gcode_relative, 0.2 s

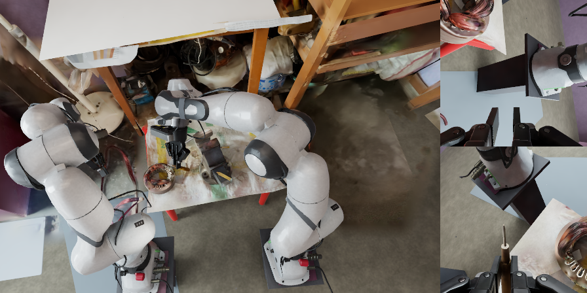R 320 132 216, -63 14 -76, 61 70 -38, 13. L 339 458 155, -69 -42 -59, -64 -1 77, 19. Camera -181 -21 1212, 50 -3 -87, -8 -100 -1

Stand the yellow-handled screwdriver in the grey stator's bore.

T1 G91 G1 X4.8 Y41.2 Z-13.5 A7.2 B0.8 C8.4 S0.0
T2 G91 G1 X-0.6 Y0.3 Z0.3 A0.0 B0.0 C0.0 S19.6
